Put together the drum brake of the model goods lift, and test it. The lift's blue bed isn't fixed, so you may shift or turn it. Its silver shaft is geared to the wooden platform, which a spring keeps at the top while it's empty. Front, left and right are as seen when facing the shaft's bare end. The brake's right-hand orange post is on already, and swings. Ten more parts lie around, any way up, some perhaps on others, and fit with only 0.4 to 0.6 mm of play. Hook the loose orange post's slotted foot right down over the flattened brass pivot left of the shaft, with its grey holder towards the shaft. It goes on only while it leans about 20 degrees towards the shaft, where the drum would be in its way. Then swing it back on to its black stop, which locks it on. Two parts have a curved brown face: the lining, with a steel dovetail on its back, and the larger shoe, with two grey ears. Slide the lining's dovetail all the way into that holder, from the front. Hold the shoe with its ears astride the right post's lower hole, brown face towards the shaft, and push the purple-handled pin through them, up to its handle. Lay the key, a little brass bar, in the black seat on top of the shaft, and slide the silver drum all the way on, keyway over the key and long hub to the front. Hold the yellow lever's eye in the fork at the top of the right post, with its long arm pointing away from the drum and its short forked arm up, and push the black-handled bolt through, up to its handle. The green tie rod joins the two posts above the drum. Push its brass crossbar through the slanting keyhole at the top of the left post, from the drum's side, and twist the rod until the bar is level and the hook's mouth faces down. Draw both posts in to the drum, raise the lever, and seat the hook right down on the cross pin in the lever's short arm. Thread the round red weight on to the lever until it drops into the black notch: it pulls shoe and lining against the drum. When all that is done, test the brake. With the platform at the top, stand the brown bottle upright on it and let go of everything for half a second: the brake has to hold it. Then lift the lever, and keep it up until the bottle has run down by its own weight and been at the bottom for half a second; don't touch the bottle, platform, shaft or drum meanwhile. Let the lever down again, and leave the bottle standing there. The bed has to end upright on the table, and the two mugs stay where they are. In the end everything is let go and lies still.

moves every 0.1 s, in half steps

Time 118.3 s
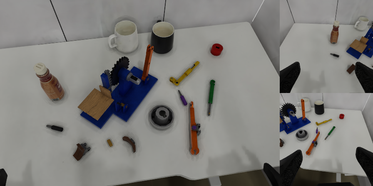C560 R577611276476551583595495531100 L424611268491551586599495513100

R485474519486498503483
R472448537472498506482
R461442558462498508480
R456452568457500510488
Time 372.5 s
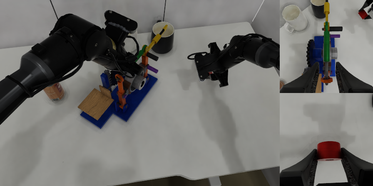C560 R560659365485594532479466592042 L492619340527587541583501444029

R459500474488534541490
R459498478488534543490
R459496482488534543490
R459496488488534543490
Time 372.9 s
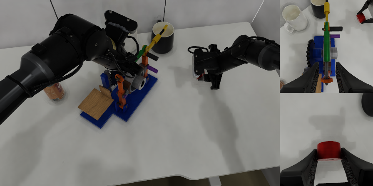C560 R554658363470591530502469595042 L492619340527587541583501444029

R458496494488534541490
R460496500488534541490
R462496504486534541490
R463500512486534541490
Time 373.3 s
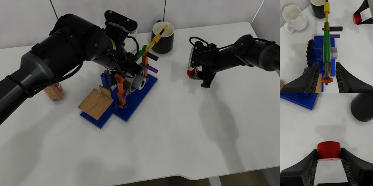C560 R548656363458585533524475594042 L492619340527587541583501444029

R465506516486534543490
R464512528484536543490
R466512538486536543490
R465516550488534541490
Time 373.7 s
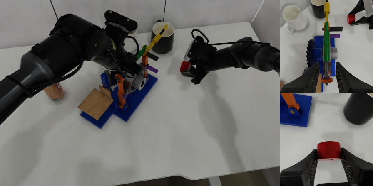C560 R542657368447577536544489589042 L492619340527587541583501444029

R469520552488532537490
R478520545490526532490
R486526529493518522490
R493530518495510514490
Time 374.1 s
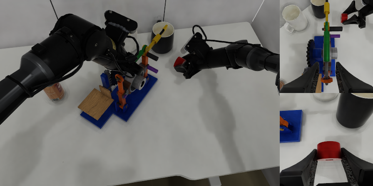C560 R539660373442571539555499584042 L492619340527587541583501444029

R497532510498506508490
R500530508498506506490
R502526508498506506490
R502520508498506504490
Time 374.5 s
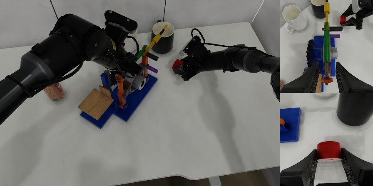C560 R538665374441570539555501583042 L492619340527587541583501444029

R502520506498506504490
R504520506500506504490
R504522506500504504490
R504520504498504504490
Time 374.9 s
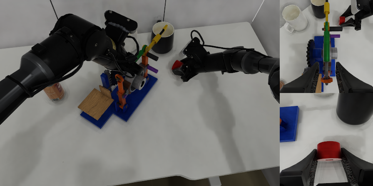C560 R538666375440570539556501583042 L492619340527587541583501444029

R504516502498506504490
R504510504498506504490
R504506504498506504490
R504506502
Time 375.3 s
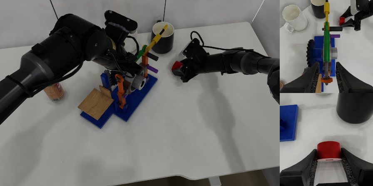C560 R538668375440570539556501583042 L492619340527587541583501444029

R504506502
R504506502
R504506502
R502504500
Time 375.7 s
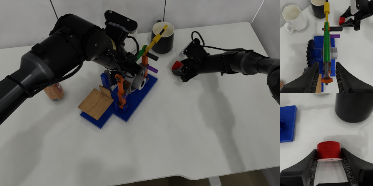C560 R538668375440569540558503582042 L492619340527587541583501444029

hold
hold
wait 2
R502502498500498498518
R502502498500498498518
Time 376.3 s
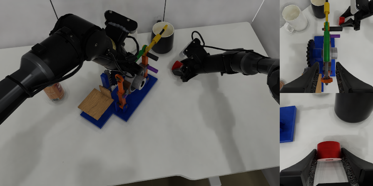C560 R538668375440569540558503581050 L492619340527587541583501444029

R500502498500500498515
hold
hold
hold
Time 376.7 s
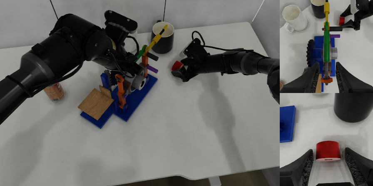C560 R539668375441569541558502581058 L492619340527587541583501444029

hold
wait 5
R519484487
R535464476
R532442468498498492505
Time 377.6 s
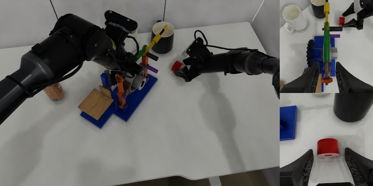C560 R541664373442570541558501581059 L492619340527587541583501444029

R524432463497498486505
R508444466495500474510
R500460472494502466508
R497488488496504466506
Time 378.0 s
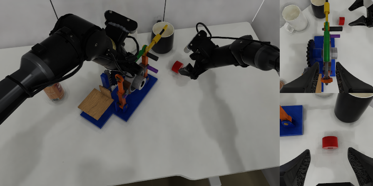C560 R543655368452578539557494582070 L492619340527587541583501444029

R498506502498506470500
R501510516501508474500
R501508520503510478500
R501506516503508488500
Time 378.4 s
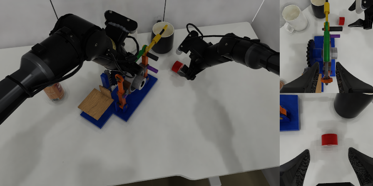C560 R543655368465585540557486581071 L492619340527587541583501444029

R501508512500504494500
R499506510
R499504510
R500504506
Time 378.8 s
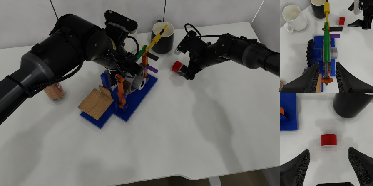C560 R543655369466585540557484581071 L492619340527587541583501444029

R500504506
R500504506
R500504504
hold
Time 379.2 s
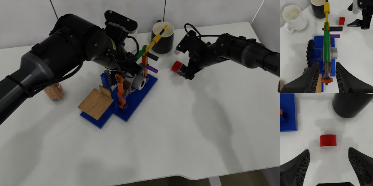C560 R543656370467585540557485580071 L492619340527587541583501444029

hold
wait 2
R491516510
R487532517
R487534519498500500500
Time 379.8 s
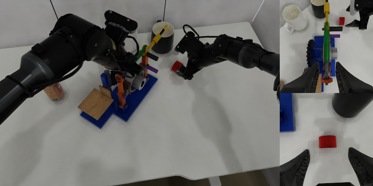C560 R542659371467586540557485580071 L492619340527587541583501444029

R485532517
R485526515
R487520513
R489518511
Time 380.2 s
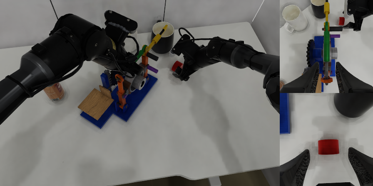C560 R540664373467586538557486581071 L492619340527587541583501444029

R491514510
R494508508
R492508508
R491510510
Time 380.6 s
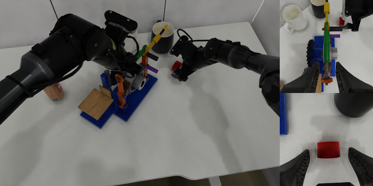C560 R540666374467586538557486581071 L492619340527587541583501444029

R491512510
R494508506
R494502504
R494498504
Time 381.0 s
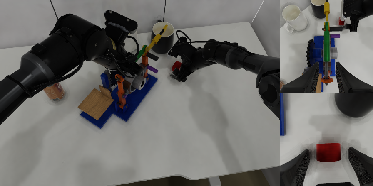C560 R539668375467586538557485581071 L492619340527587541583501444029

R494496504
R496496502
R496498502
hold
hold
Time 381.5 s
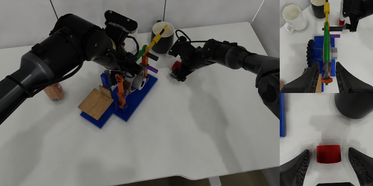C560 R539668375467586539557485581071 L492619340527587541583501444029

hold
hold
R500500500498500500460
R500500500498500500460
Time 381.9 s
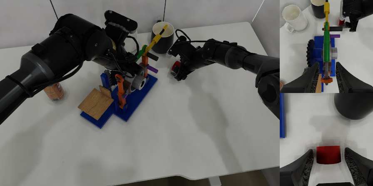C560 R538667376467586539557485581049 L492619340527587541583501444029

R500500498498500500460
R502502496498500500460
R502502496498500500460
R502502496498500500460
